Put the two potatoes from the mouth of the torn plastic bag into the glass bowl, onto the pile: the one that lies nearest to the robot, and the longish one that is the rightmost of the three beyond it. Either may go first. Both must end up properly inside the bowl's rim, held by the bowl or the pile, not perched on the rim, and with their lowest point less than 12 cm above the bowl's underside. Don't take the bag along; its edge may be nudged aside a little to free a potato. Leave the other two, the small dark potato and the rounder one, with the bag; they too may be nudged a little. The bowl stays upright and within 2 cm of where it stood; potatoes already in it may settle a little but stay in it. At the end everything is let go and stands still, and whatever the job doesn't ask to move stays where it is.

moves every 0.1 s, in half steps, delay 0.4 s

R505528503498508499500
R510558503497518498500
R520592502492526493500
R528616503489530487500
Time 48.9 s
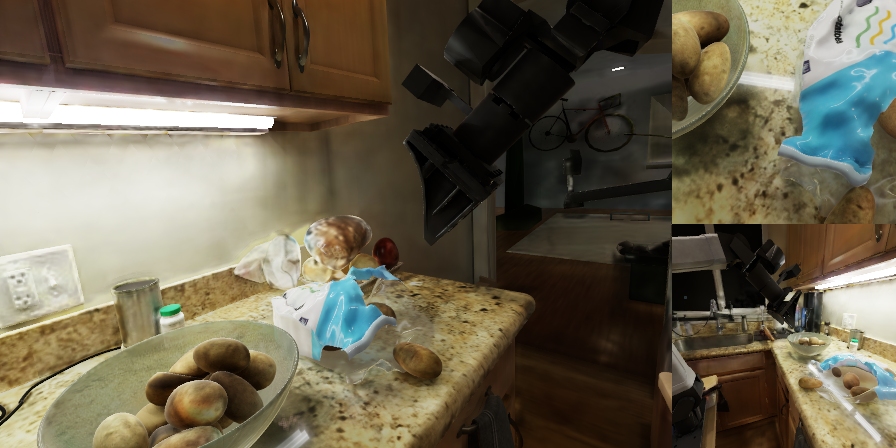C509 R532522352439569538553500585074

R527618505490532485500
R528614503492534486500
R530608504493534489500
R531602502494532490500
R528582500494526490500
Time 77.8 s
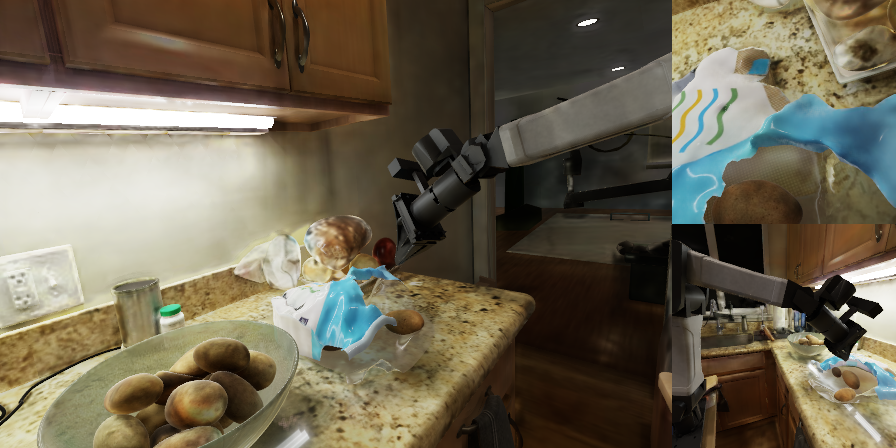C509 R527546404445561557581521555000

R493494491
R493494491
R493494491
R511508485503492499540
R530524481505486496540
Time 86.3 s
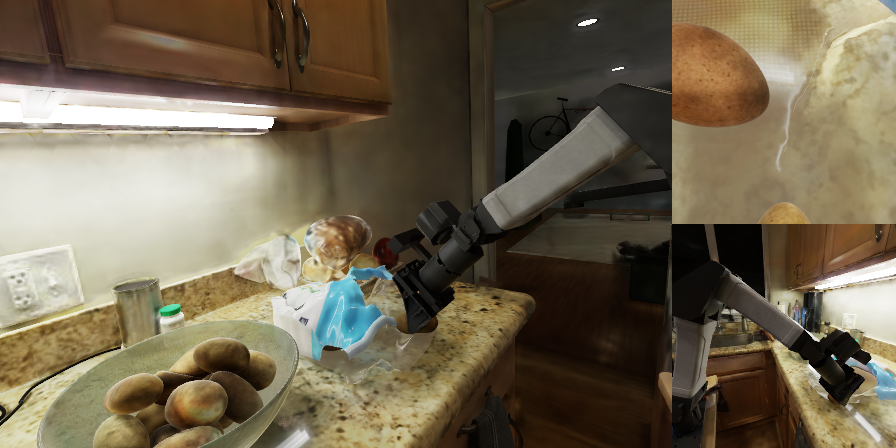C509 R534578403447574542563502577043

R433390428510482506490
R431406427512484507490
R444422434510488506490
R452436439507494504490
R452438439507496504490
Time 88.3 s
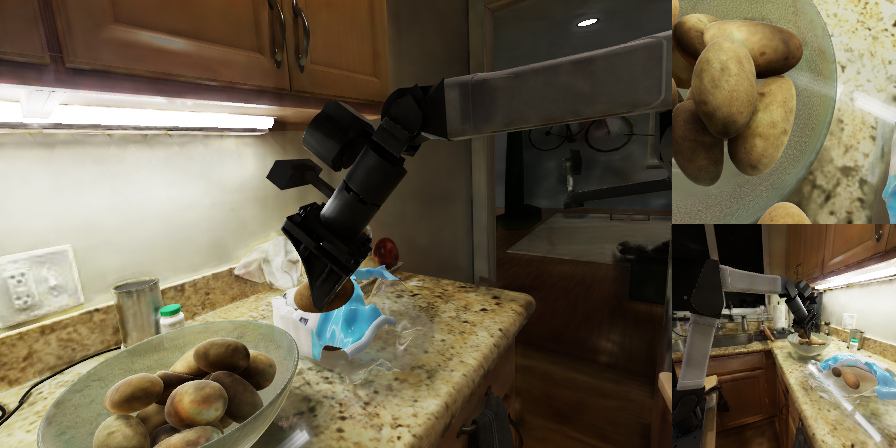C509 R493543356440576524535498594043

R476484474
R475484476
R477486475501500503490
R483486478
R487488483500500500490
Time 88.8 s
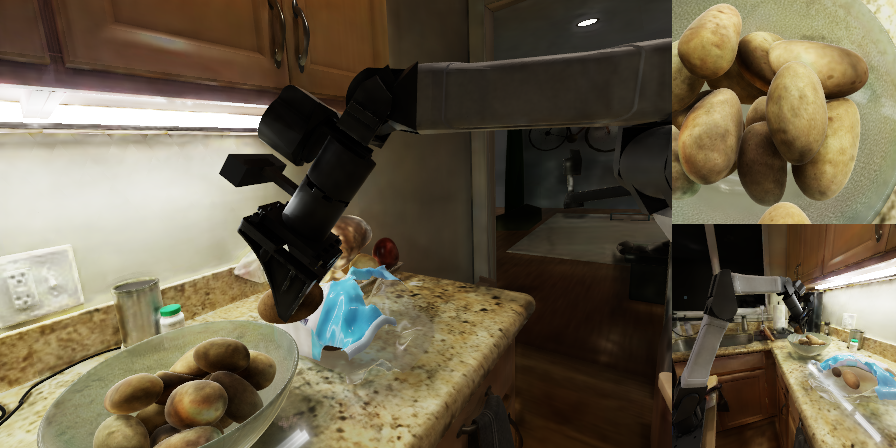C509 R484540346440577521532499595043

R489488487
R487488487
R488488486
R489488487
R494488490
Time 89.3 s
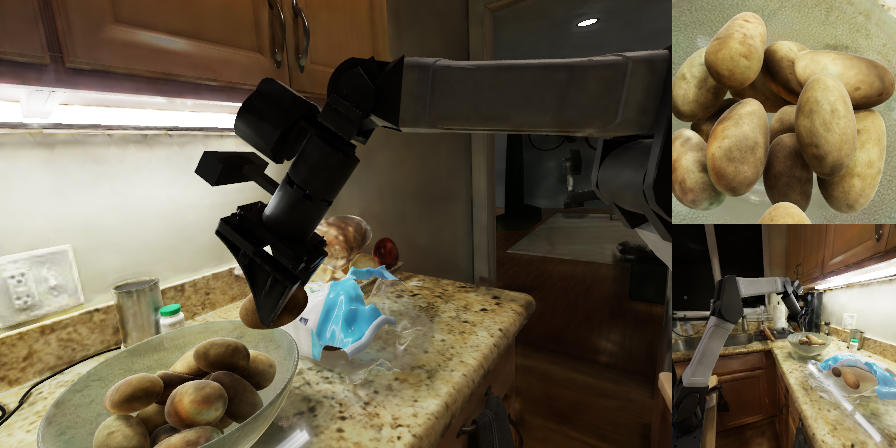C509 R480540342440578520530499595043

R499490495
R501492498
R501492498
R501492498
R501492498
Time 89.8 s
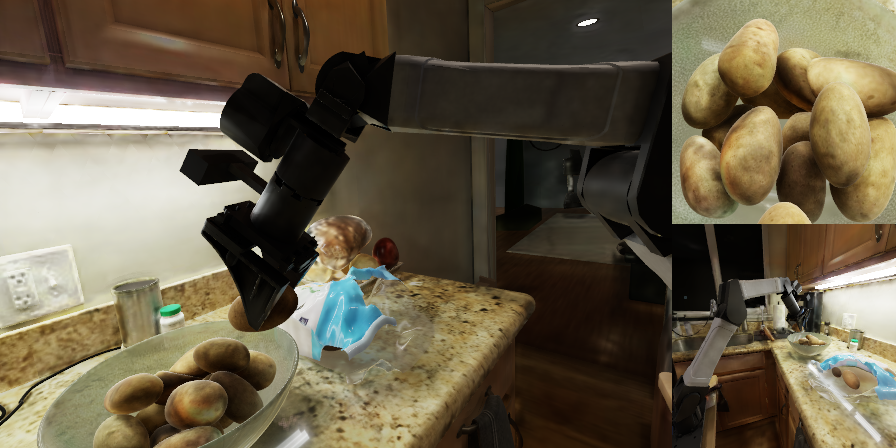C509 R478539340440578520530499595043

R501492498
R499492497
R499492497
R501492498
hold
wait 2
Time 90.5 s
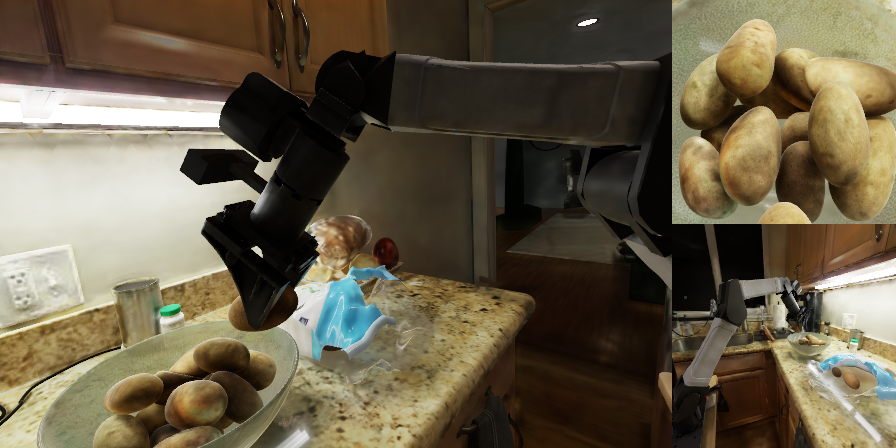C509 R478539340440578521531499595043

R475506492500494507490
R448514481502488513490
R427524474503484518490
R424548464502480513490
R432564465501480505490
R434578466502478504490
R430576468503478506490
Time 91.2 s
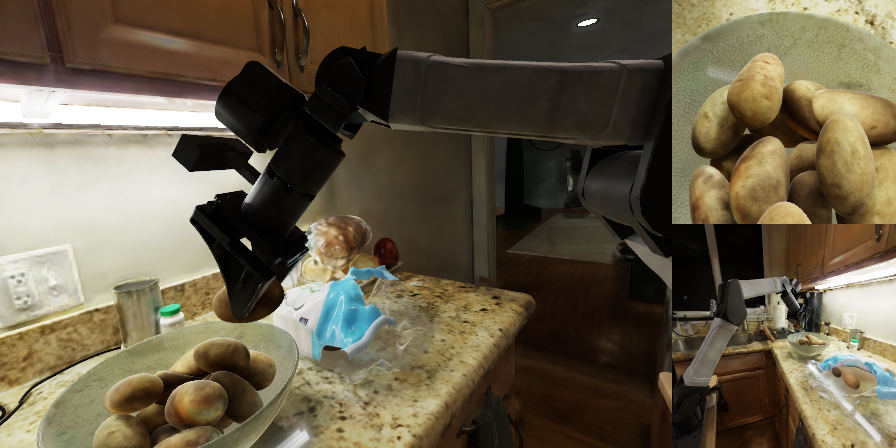C509 R472535339433571521530500595043

R441570470503478506490
R449576472502480504490
R459580476502482501490
R468578479502484497490
R480582483501488491490
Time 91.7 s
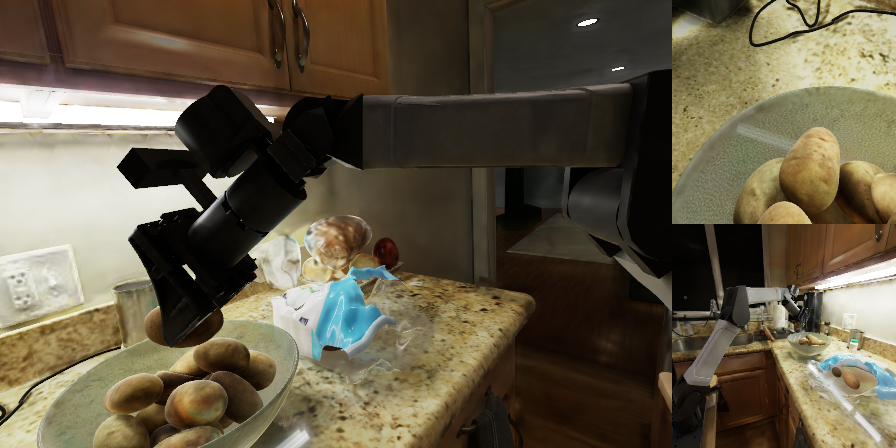C509 R455539333421559517521500598043

R484578488501490491490
R487570490500492493490
R492566490501492491490
R496564491499494490490
R496562491500494493490
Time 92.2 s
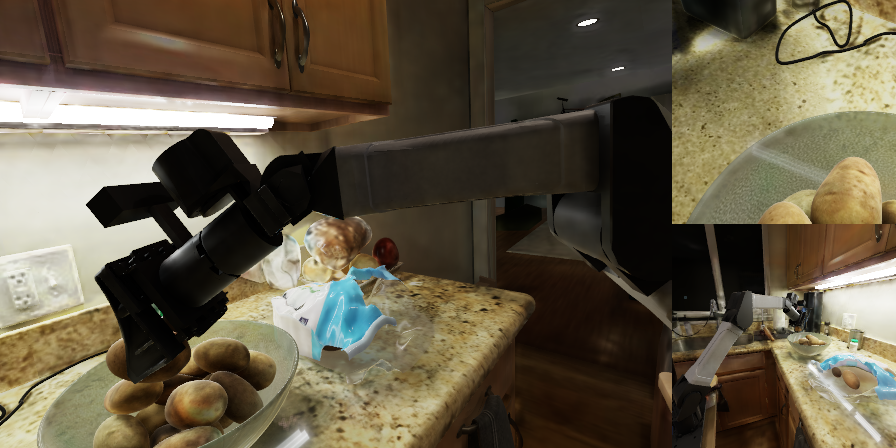C509 R447546331417554513515499599043

R498556492500494493490
R502558492499494490490
R501556494499494490490
R501560494498494492490
R501560494500494493490
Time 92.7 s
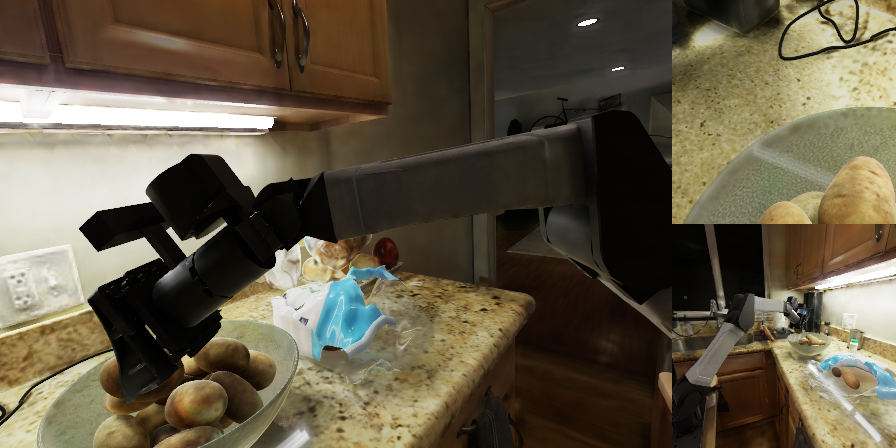C509 R445550330416554512514499599043

R504556493499494490490
R504548493499494490490
R503540495500494493490
R503538495500494493490
R504540493500494493490
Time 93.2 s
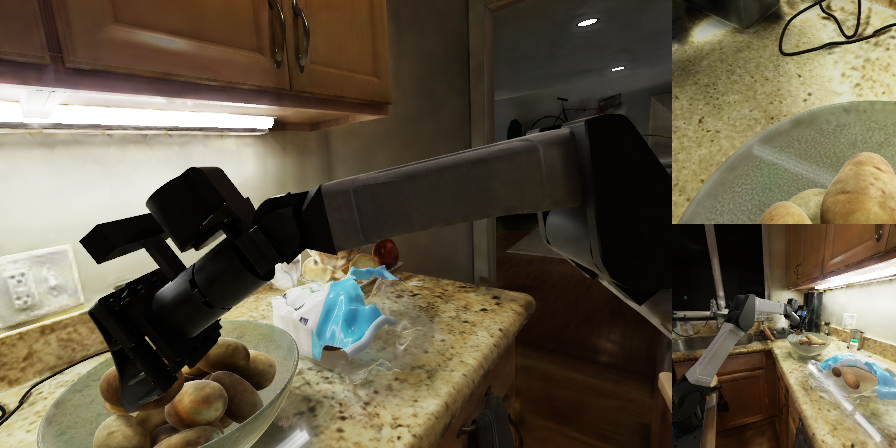C509 R445553330416553512514499599043

R503536495500494493490
R502528497499496495490
R501516498
hold
R499494502
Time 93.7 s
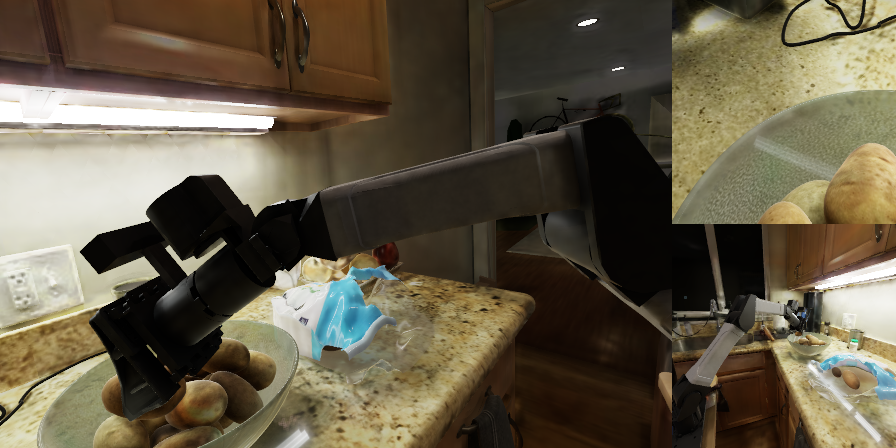C509 R445556330417555511513499599043

R499492502
R499492502
R499492502
R499492502
R499492502
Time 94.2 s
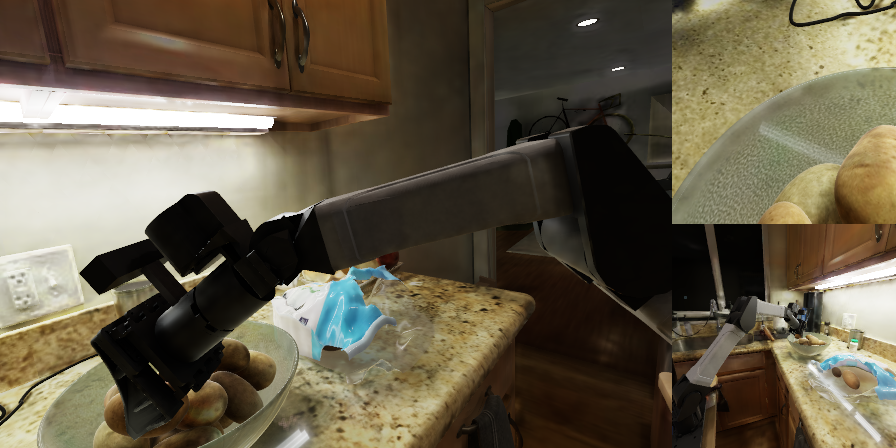C509 R445560329419558509511500599043

R499492502
R499494502
R499494502
R499494502502500501518
R499494502502500501518
R499494502502500501517
R499494502
R501494503
R501494503
R501494503
R501494503
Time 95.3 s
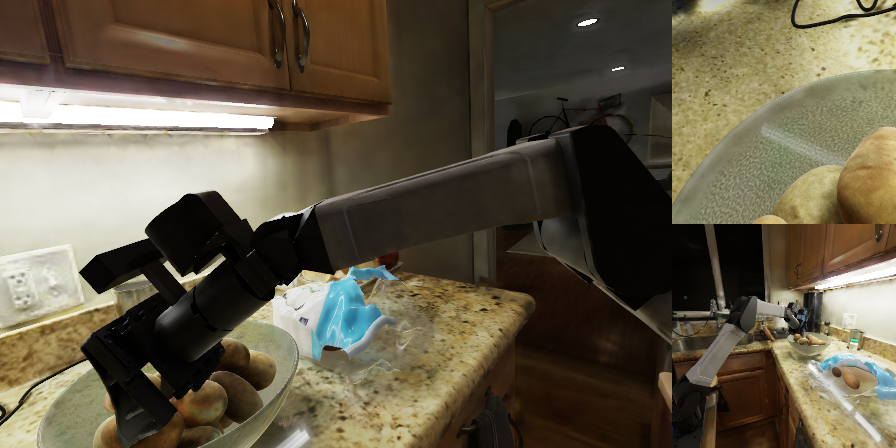C509 R445560329418557509511500599061

R511474502
R522454502
R545426499
R564394498501502505500
R580390498498506499500
R587408498497510489500
R566450499495510488500
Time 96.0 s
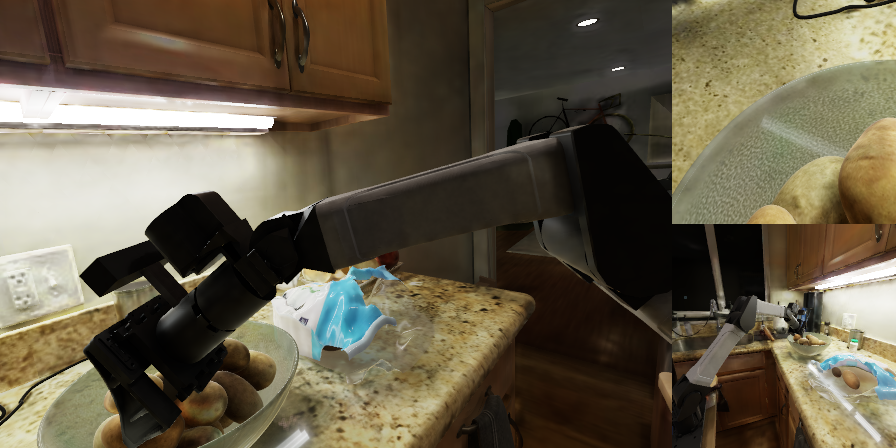C509 R446561328420559508510500599060

R560470501495512485513
R566474502493514484513
R566460502495516488507
R543446502497514501500
R537446503496512502500
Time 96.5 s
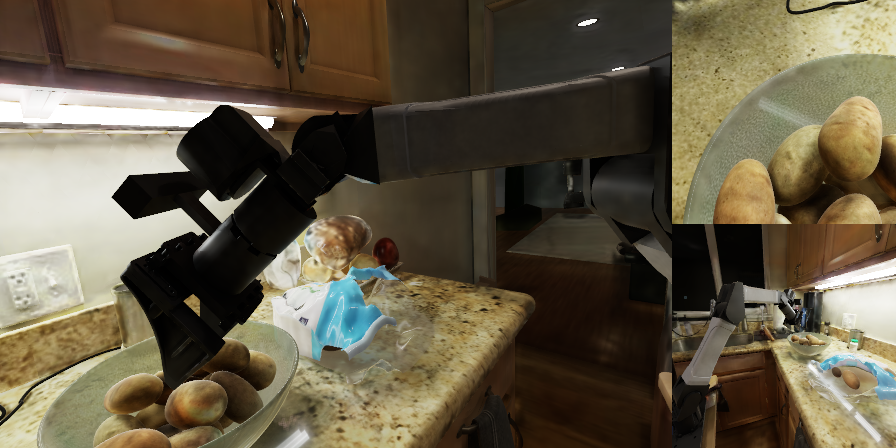C509 R460545327423564510511498599060

R538458502496510500500
R538466502495510497500
R531468502496510500500
R526466504497510501500
R526464504498510503500
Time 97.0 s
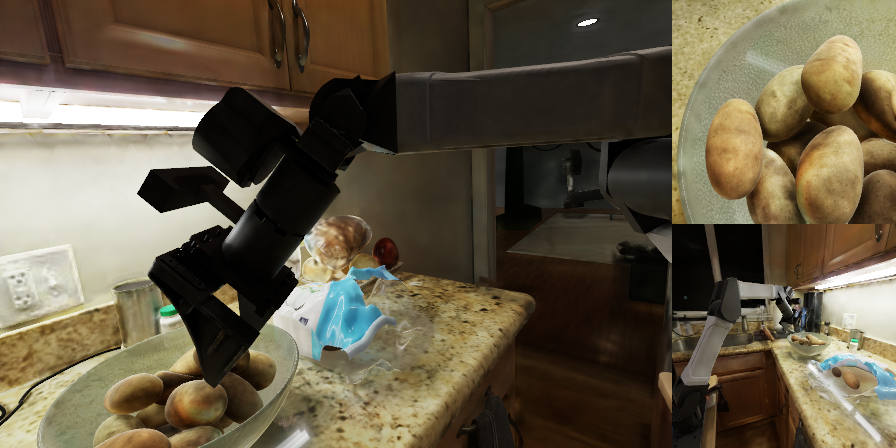C509 R472544327434574513517498599074

R523464504498508503500
R526466504496508502500
R527472502497508501500
R519474504496508502500
R514472504497508505500
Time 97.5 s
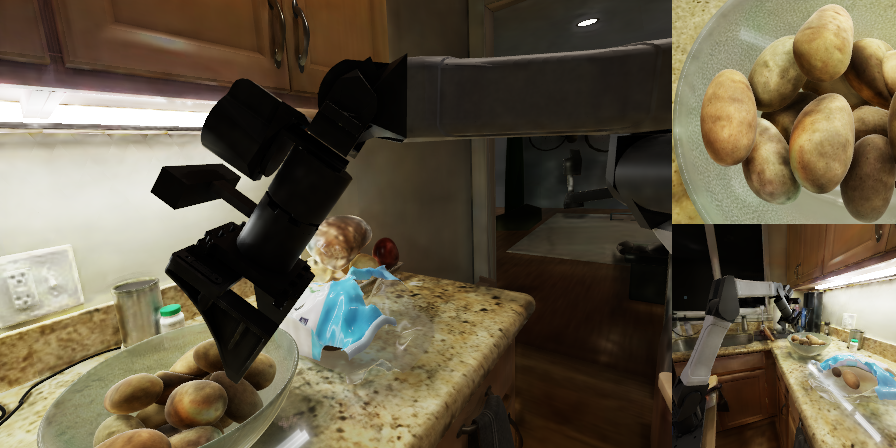C509 R476543327438577514519498598074

R510472503497506505500
R509472505499506506500
R509472505499506506500
R509474505499506506500
R507478504497506505500
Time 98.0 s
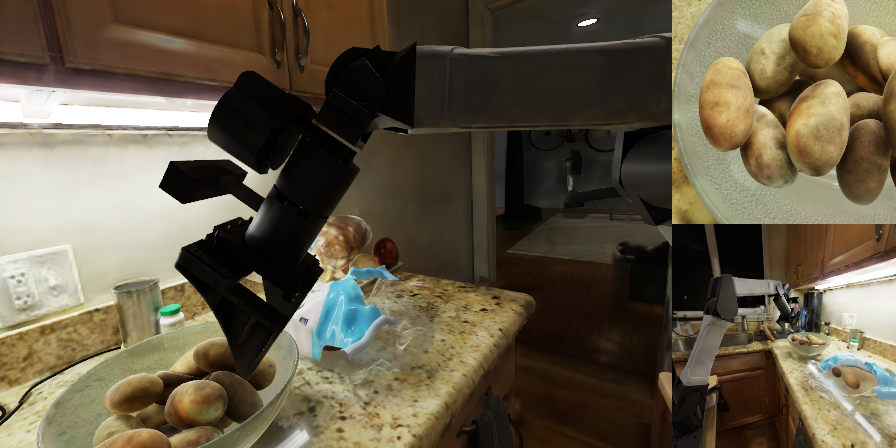C509 R479542327440579514520498598074

R505486503
hold
R500504500
R498504499
R498504499
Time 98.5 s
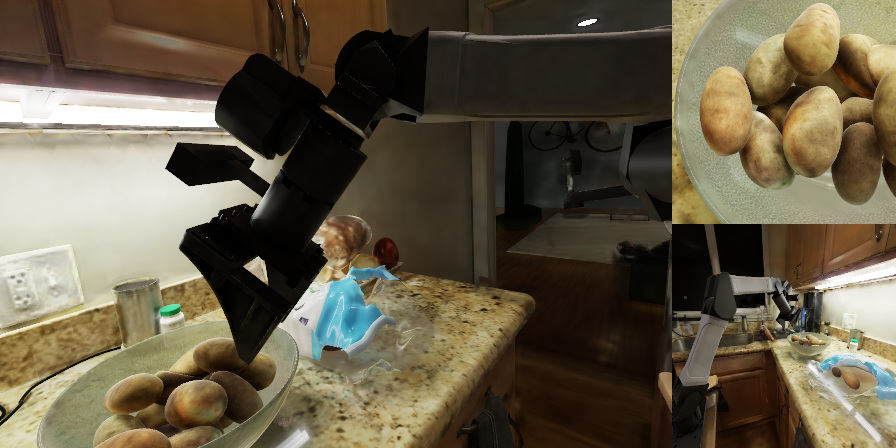C509 R480538328438577515522499597074

hold
R498504499
R498504499
R500504500
R498504499
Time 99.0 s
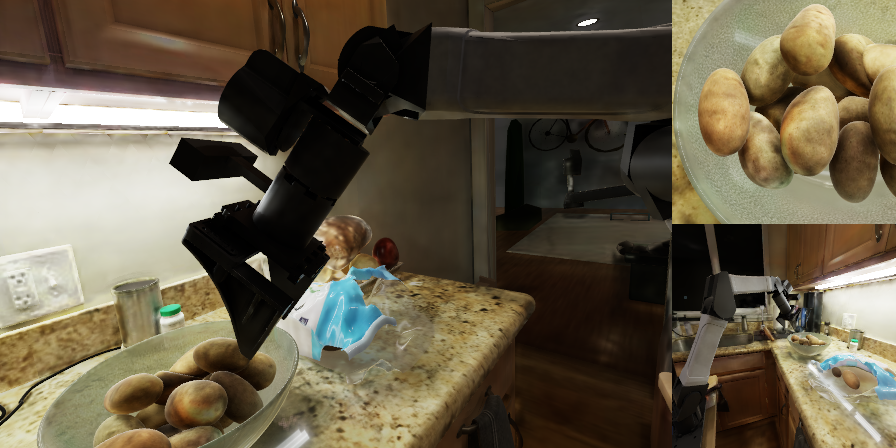C509 R481538328438577515523500597074

R498506499
R498506499
R500506500
R500506500
R500506500
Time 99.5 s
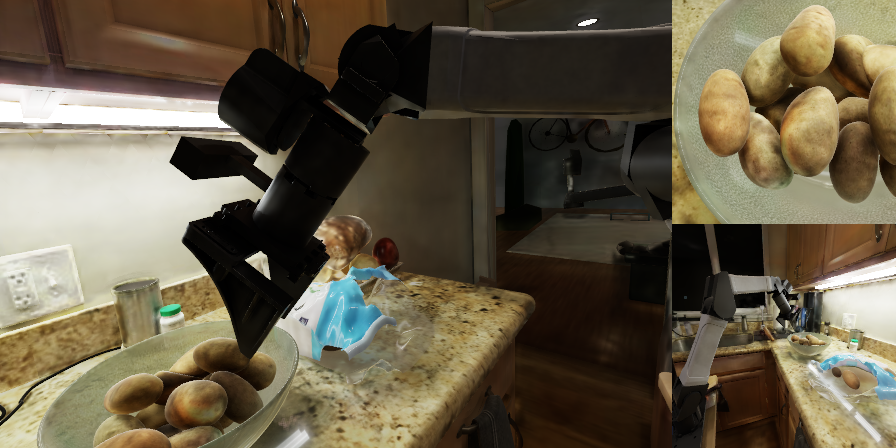C509 R481538328438577515523500597074

R500506500
R500506500
R500506500
R500506500
R500506500
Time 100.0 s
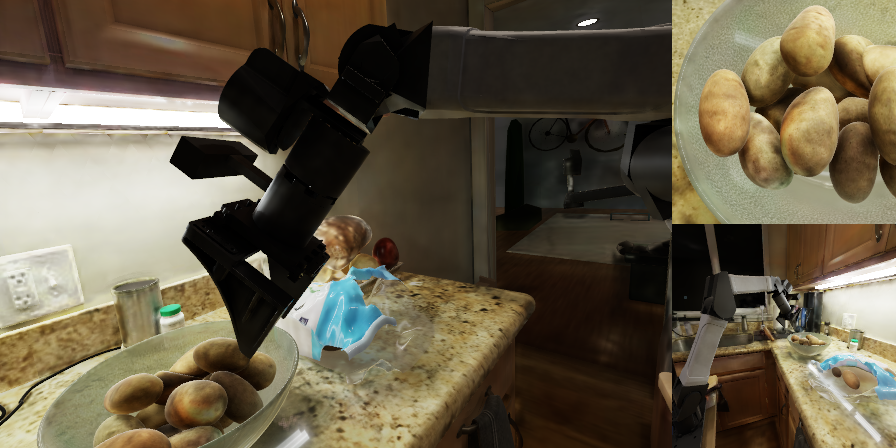C509 R481538328438577515523500597074

R500506500
done
